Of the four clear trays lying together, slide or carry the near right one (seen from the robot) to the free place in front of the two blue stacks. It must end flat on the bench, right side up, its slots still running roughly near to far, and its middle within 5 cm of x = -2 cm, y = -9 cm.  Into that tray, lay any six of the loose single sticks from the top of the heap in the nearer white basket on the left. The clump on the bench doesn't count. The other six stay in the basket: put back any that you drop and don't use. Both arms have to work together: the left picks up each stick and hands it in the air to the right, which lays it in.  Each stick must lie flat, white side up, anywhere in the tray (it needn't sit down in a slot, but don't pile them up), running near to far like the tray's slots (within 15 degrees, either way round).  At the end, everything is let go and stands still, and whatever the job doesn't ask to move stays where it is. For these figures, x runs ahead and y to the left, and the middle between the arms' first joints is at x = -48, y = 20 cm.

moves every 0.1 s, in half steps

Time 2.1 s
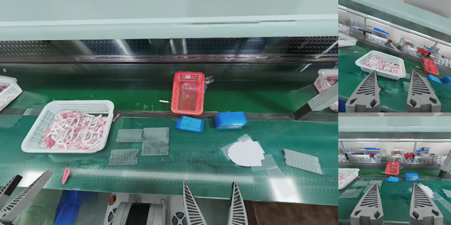C558 R523603259502537593600498499119e498564098 L395605264505536593595471507119e402564101

R479514518496494500460 L502510527495502504460
R461530534492488497460 L505520555493504507460
R453530543492484497460 L508514569495504508460e442606582
R450530544492482497471 L505512573493504507460e438604596
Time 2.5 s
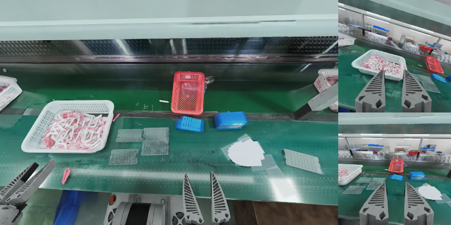C558 R516609265495542591600497507057e503574105 L395609273504542591597475507054e396578112

R448530547492482497480 L510516573491506511462
R451530547492482497500 L508514572492506509486
R454530546491482496500 L508514572492506509500
R451530547491480496500 L504514574491506511500
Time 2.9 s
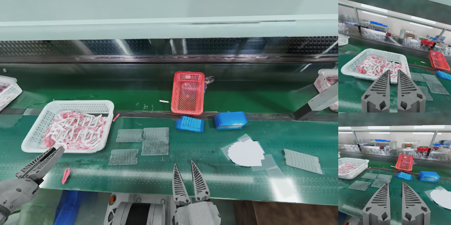C558 R506617273485549586598497519044e511588119 L397614286505549587598482504026e390595135

R454528546491480496500 L504514572491504511500
R452530545491480496500 L504514572491504511500
R448530547489480498500 L503516573491506511500e466524619
R451528547489482498500 L501514572491504511500e433506607
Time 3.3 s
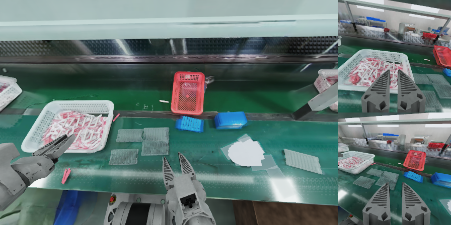C558 R497624281474556579594497533044e519598137 L399618300505556583599488502026e384602159

R454528546492482497500 L499518568491504511500
R450530544491480496500 L492528571489504514500
R453532543489480498500 L492528568491504513500
R455532544491482499500 L494532561492504512500
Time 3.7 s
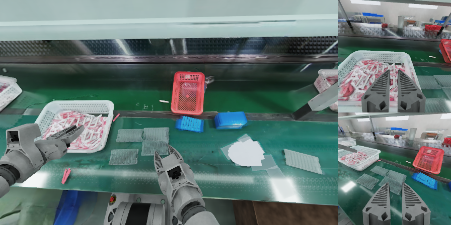C558 R487631289465562571589498545044e524602154 L400625312503562578600496499026e373599176

R457536541492484497500 L497540556492502509500
R460534536492486497500 L496538550493502507500e461476556
R475520524494490498500 L497520534e457474537
R482518517497494498500 L485518526
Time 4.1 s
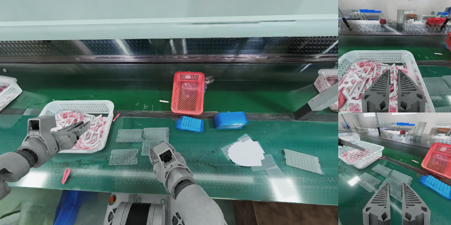C558 R480637295461566564585500552044e527603166 L400632320502566575600499498026e367596186

R479526510 L496524521
R481524511500496500500 L496526517
R485518512e507498512 L496520514e470482509
R489514510498498499500 L497516512e469480511
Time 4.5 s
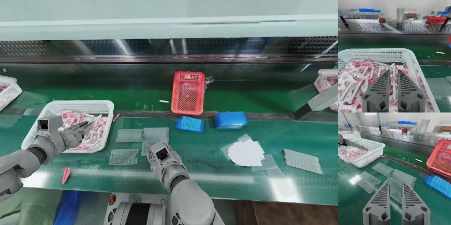C558 R477642297460566563584500554044e527603167 L400637323502566575600499497026e363593187

R491512506 L490512512
R491510506 L496510509
R489512502 L500508507
R488508504499498502500 L499508509
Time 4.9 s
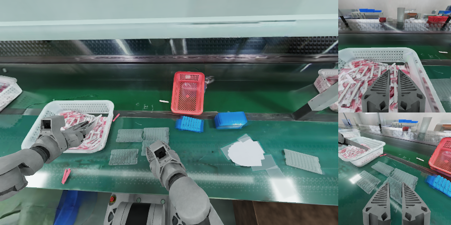C558 R476645298460567562584500554044e527603169 L400639324502566575600500498026e361592188

R490508505 L499508509e482486510
R490506505 L497506508e482486510
R490502501 L491500506
R493500500
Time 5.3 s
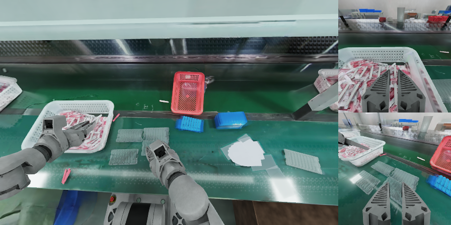C558 R476646298459567562584500555044e527603170 L400641325502566575600500498026e359590189

R494498501
R494498501
R496500500
R494500498
R494500498
R494500498
R494500498
R494500498
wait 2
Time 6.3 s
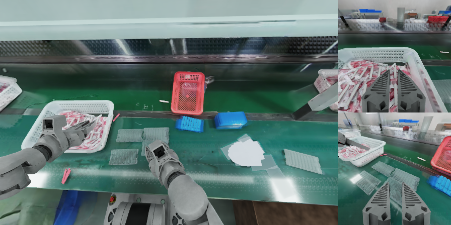C558 R475646298459567562584501555044e526603170 L400640325502565576600500498026e359590189

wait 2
R504504500
R507506500
R509508501
R510510499
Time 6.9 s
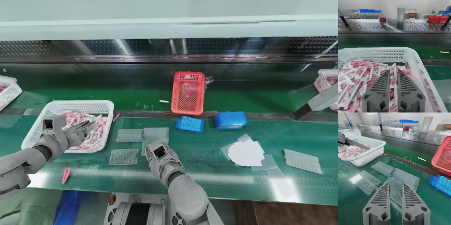C558 R475646299459567562583500555044e527603169 L400640325502565576600500498026e359590189

R514510500
R514510500
R512510500
R507512500
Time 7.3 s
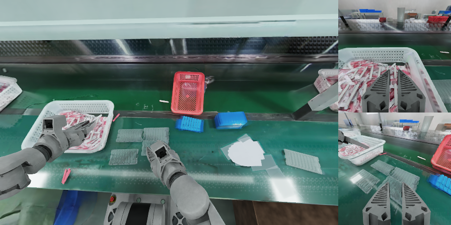C558 R476648299458567562583500555044e527603169 L400640325502565576600500498026e359590189

R507512500
R507512500
R507512500
R507512500
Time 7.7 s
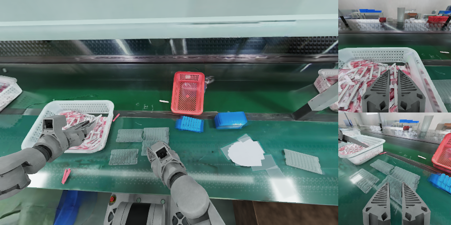C558 R476649299458567562583501555044e527603168 L400640325502565576600500498026e359590189

R507514500
R500500500
R500500500500500500500
R503502499
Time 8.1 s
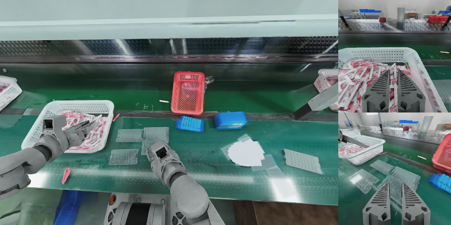C558 R475649299458566562583501555044e527603168 L400640325502565576600500498026e359590189

hold
hold
R504508498
R505512496
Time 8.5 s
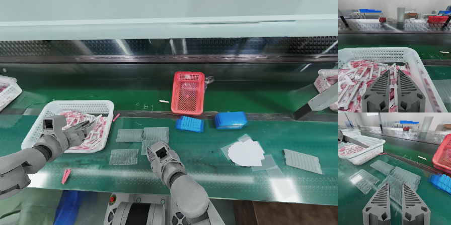C558 R475650299458566562583501556044e528603167 L400640325502565576600500498026e359590189

R523510494
R541510491
R564510486
R575510479
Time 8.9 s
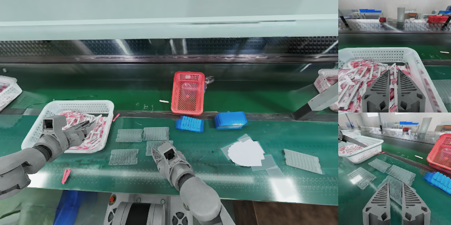C558 R483649298457565563583501556045e531602165 L400640325502565576600500498026e359590189

R580512476
R577510473498504499500
R577512473
R572512470497504498500
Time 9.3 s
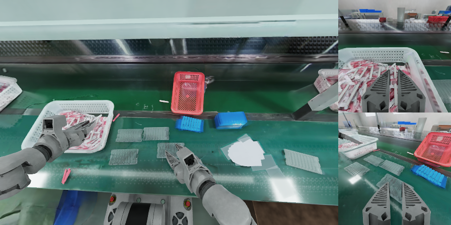C558 R498650294459565564584500554045e538599158 L400640325502565576600500498026e359590189

R572510470
R573508471497504501500
R572510470
R570510469498504499500
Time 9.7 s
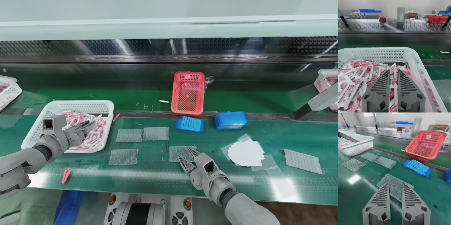C558 R512650290460565564585500552045e543596152 L400640325502565576600500498026e359590189

R573508468
R571508467497504501500
R570510469
R566510471497504501500
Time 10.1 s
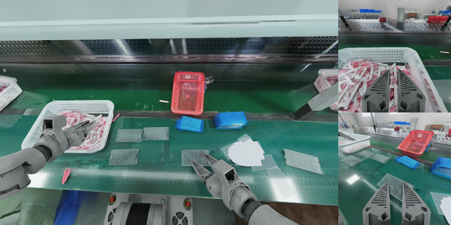C558 R525650285461565565586500551045e546593147 L400640325502565576600500498026e359590189

R554508475
R541508481
R525508487
R514508493
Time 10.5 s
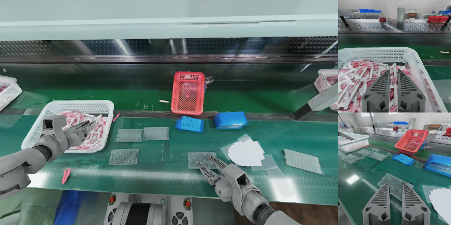C558 R531650283461565565586501550045e547592145 L400640325502565576600500498026e359590189

R509508494
R509508494
R509508494
R509508494
R509508494
R509508494
R509508494 L503506499
R509508494 L504510500
R508508495 L503508499
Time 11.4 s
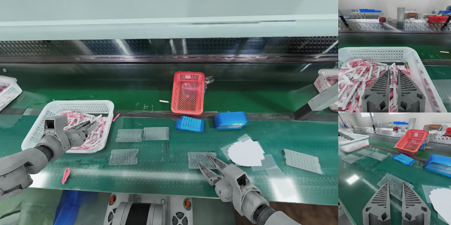C558 R531650283461565565586501551045e547592145 L400641325502565576600500498026e359590189

R509508497 L503508499
R509508494 L503512499
R509506494 L503512499
R508506495 L501512498
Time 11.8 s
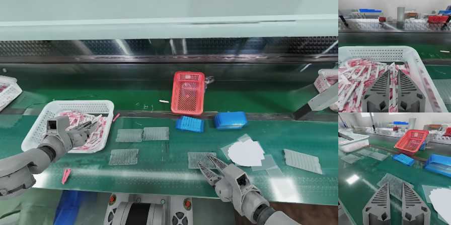C558 R531650283461565565586501551045e547592145 L401643325502565576600500498026e360591189

R509508494 L499512497
R509508494 L499512497
R508508495 L498512499
R508508495 L498512499
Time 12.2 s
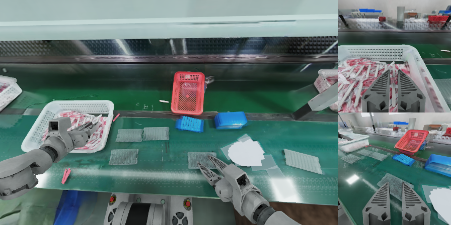C558 R531650283461565565586501551045e547592145 L401645325502565576600499498026e360591189

R509508494 L499514497
R510506495 L499514497
R508506495 L500500500
R508508495 L500500500
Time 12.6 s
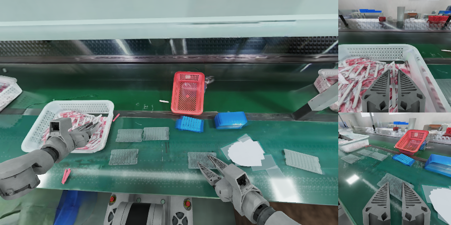C558 R531650283461565565586501551045e547592145 L401645326502565576600500498026e359591189

R509508494
R509508494
R508508495
R508508495
R509508494 L499504497
R510506495 L498506499
R508508495 L499506497
R508508495 L499508494
R509508494 L499508494500500500474
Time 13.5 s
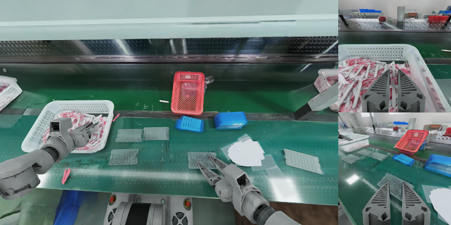C558 R531650283461565565586501551045e547592145 L401645326502565576600500498018e359591189

R510506495 L499508494499500502474
R508508495 L503508495498502499492
R508508495 L502508497498502499495
R509508494 L502508497498500499495
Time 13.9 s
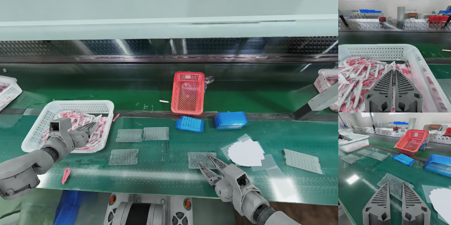C558 R531650283461565565586501551045e547592145 L400646326502565576600500498006e359591188

R510506495 L503506495500500500495
R508508495 L503506495
R508508495 L502508494
R509508494 L503508495
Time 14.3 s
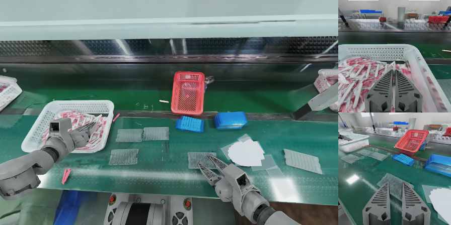C558 R531650283461565565586501551045e547592145 L400646326501564576600500499006e359590188

R510506495 L503506495
R508508495 L503506495
R508488495499500497500 L504480493501508503495
R506470494 L507452493501516506495
R491442499506488494482 L513424491508532510495
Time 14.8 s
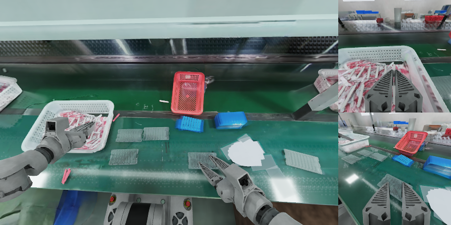C558 R531646282461566565586499552039e549591145 L402640325507564577599502490006e355587188

R476426501512476493482 L517410492515544514495
R453426506516470489493 L523420479515548517495
R435432508518466488500 L530430472517548518495
R422450509519464486500 L543450463517550518495
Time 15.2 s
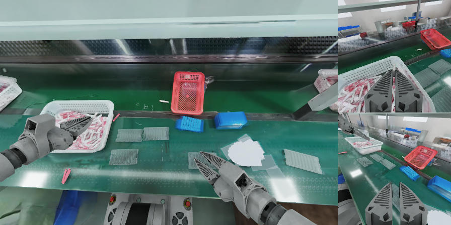C558 R521633283452562563572487568025e555587146 L409624321527557577590514458006e340571186

R417466511520464487500 L554466456515550517495
R416470512520464487500 L560482451515550517495
R419472514520464487500 L563492450516550515495
R421474516520466487500 L565500447515550514495
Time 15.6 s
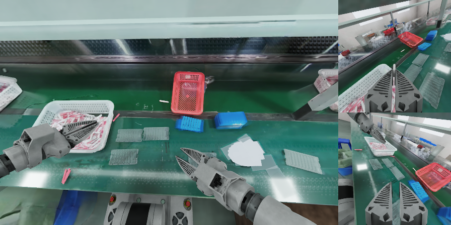C558 R503627285442558557551472581025e558586151 L422620312548552570568529432006e332557184

R421472516520466487500 L562502447515550514495
R419472514520464487500 L563502450516548515495e495478508
R420472517520464487500 L566500450516550515495e500492512
R419472519520466487500 L569496449515550514495
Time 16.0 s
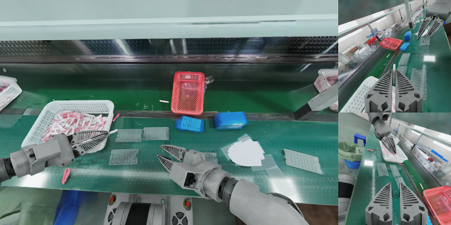C558 R485624286433556548527458587025e561585161 L435621301565552555537542417006e331553186

R416472520522466488500 L568488454517550514495
R421476518521470490500 L566486457517546514495
R428478520518474490500 L565486459516544513495e511522526
R437482516513484494500 L554484468513534509495e513526520
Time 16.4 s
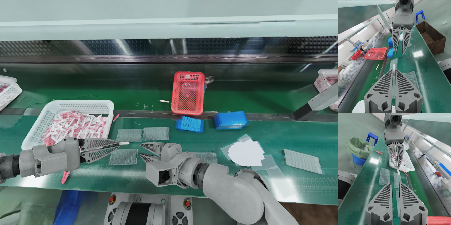C558 R468622287428556540506447585025e560586173 L448621291575554538505553415006e333554192

R447482516509490497500 L545486474509524504495
R459488509504496498500 L524492485505512503495
R470490509 L508494498
R484496506
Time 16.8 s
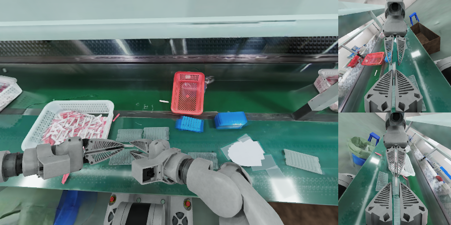C558 R460620288427556539503445583025e557588177 L452619289577554535498556417006e334555194

R495496504
L500502496
L500502496
hold
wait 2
